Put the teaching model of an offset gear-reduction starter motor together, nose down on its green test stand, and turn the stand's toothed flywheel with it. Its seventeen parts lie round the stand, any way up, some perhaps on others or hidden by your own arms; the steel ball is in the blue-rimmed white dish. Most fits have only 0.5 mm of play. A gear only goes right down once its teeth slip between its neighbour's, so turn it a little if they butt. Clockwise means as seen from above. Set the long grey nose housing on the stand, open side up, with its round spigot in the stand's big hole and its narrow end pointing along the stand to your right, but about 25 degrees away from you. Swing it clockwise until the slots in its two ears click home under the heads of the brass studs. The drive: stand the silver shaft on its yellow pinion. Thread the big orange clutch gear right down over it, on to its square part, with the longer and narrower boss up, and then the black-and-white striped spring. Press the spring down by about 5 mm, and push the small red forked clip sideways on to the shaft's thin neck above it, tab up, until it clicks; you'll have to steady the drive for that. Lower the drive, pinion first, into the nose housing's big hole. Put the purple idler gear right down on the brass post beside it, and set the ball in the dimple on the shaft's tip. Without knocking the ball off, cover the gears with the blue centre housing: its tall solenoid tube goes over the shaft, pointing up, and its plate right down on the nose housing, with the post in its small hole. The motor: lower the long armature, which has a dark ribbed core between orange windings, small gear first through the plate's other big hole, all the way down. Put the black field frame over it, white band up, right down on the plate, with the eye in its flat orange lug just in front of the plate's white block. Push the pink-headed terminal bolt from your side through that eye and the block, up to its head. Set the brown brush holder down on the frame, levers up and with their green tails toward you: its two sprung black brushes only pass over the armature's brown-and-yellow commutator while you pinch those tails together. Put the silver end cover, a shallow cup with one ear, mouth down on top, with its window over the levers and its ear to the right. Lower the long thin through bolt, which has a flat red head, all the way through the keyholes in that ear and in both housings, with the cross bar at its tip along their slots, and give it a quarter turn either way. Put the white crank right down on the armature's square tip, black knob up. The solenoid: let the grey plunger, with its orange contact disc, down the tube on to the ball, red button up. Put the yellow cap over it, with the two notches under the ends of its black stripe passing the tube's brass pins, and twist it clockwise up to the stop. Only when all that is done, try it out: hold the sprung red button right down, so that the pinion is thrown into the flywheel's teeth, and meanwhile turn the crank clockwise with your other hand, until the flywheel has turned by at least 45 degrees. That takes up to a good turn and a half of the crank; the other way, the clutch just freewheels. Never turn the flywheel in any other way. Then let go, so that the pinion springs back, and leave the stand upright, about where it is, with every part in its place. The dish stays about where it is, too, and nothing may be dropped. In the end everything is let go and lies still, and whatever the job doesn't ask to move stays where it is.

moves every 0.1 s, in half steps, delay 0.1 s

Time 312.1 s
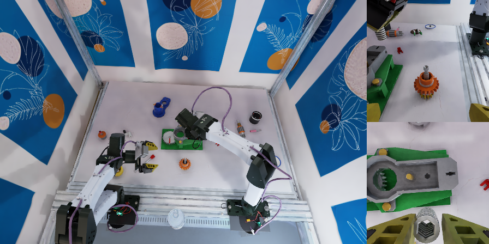C557 R518706367506588547600497492021 L477704335596525512513501401077

R478488447506502504490
R480488447506504504490
R473490435504502502490 L500504502
R467490429504498502490 L500504502
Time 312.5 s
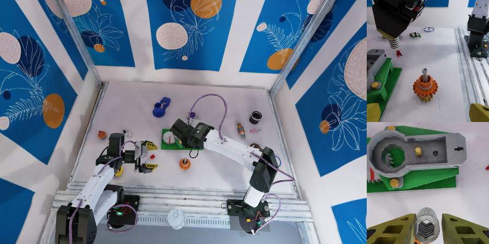C557 R514705356505588548600497494021 L477703334597523512512501401077

R480490451
R488496462
R489498468504502502490
R486500467
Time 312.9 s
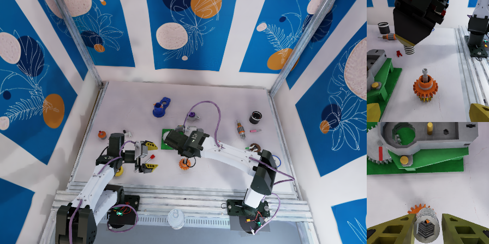C557 R510706347505588548600497496021 L477703334597523512512501401077

R485500471
R487498477504500504490
R489496480506500504490
R489494482506500504490
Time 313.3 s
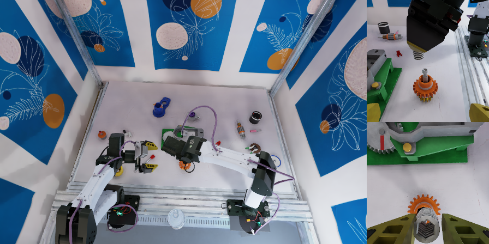C557 R509708343504588547600497497021 L477703334597523512512501401077

R485492485506500504490
R485492485506500504490
R487494487504500504490
R490494492
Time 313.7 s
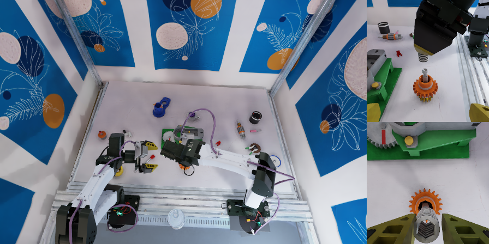C557 R508709340504588548600497497021 L477703334597523512512501401077

R492494496
R492492498
R492492498
R492492498
R492492498
R492492498
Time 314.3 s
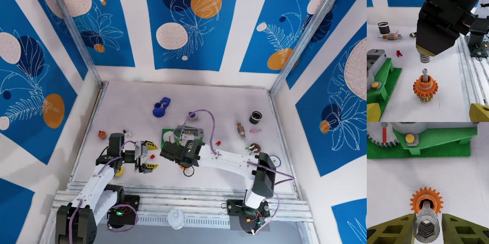C557 R508709340504588548600498497021 L477703334597523512512501401077

R494492500
R496494502
R496494502
R496494502
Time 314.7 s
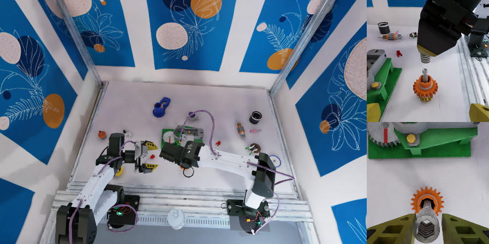C557 R507708339503587549600498497021 L477703334597523512512501401077

R496494502
R496496500
R496494500
R496496500
R496496500
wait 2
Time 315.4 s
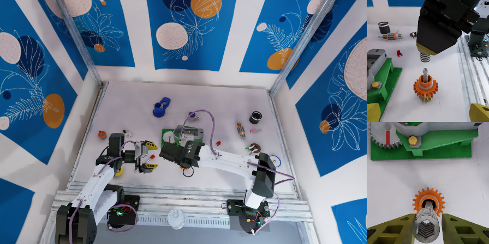C557 R507708340503587549600499497021 L477703335596524512512501401077

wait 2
R502514502
R504524502
R504532504
R506538504
R502530504
R500526506
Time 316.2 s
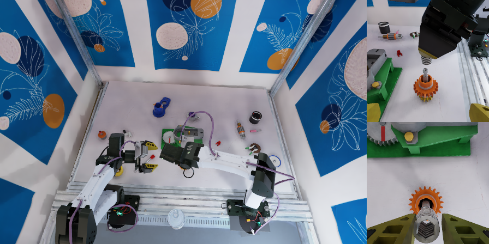C557 R508710339504587549600497497021 L477703335596524512512501401077

R500526506
R502530504
R502532504502500500490
R502526504
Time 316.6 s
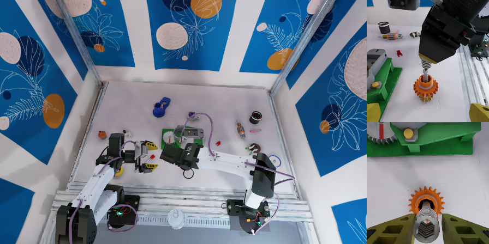C557 R508713339504587549600497497021 L477703335596524512512501401077

R502520506
R502516504
R502514504
R502514504
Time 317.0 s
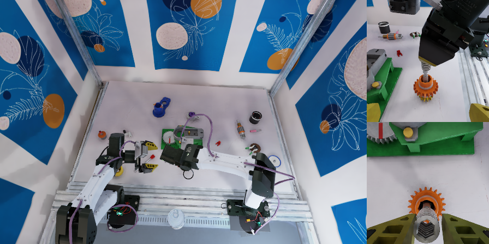C557 R507714339504587549600498497021 L477703335596524512512501401077

R504514504
R502510504
R502506504
R502504502
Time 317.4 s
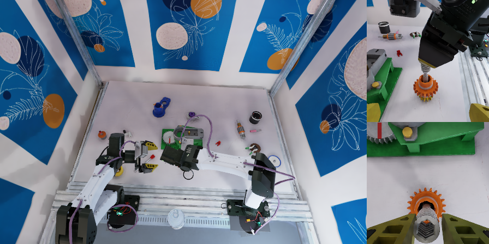C557 R508715340503587550600498497021 L477703335596524512512501401077

hold
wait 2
R500506498
R500510498
R500516500
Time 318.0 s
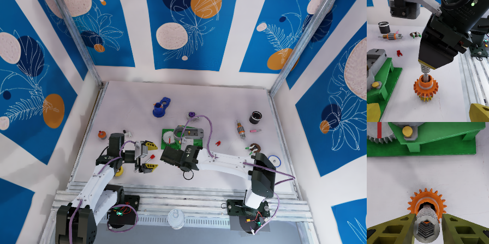C557 R508716340503586550600498497021 L477703335596524512512501401077

R498516500
R496512500
R496508500
R498506500
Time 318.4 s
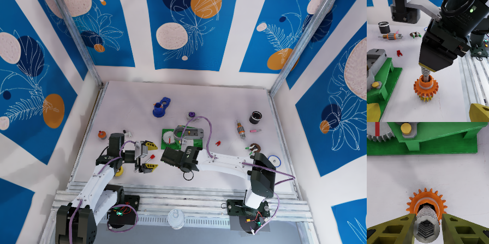C557 R508717340503586550600498497021 L477703335596524512512501401077

R498506500
R500506500
R500506500
R500506500
R500506498
R500506498
R500506498
R500504500
hold
hold
R498504498
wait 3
R500516500498500500490
R498528500
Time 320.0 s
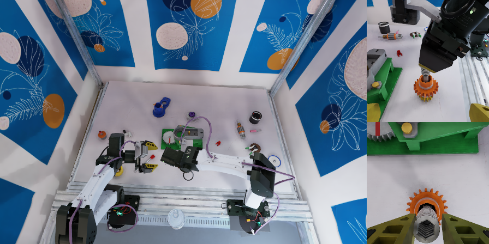C557 R507718340503586550600498497021 L477703335596524512512501401077

R500526498
R498528498
R496524498
R496526498
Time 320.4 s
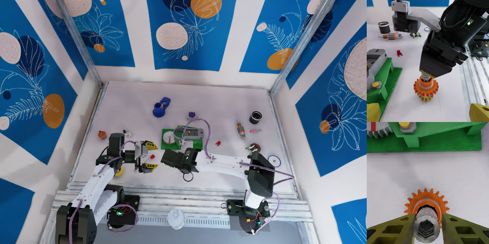C557 R507722340503586550600498497021 L477703335596524512512501401077

R496520500
R496518498
R498518498
R500520498
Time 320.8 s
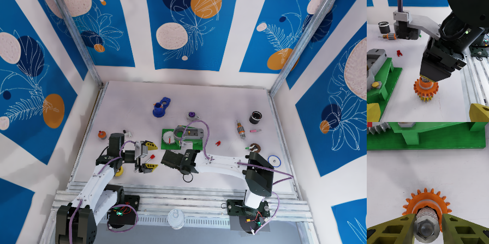C557 R507725340503586550600498497021 L477703335596524512512501401077

R500522498496498500490
R498518498
R498514498
R500510498
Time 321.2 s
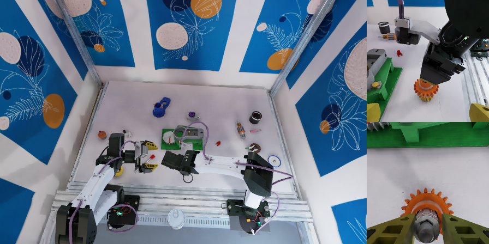C557 R507727340503586550600498498021 L477703335596524512512501401077

R500510498
R500510498
R500510498
R500510496
R500510496
R500508496
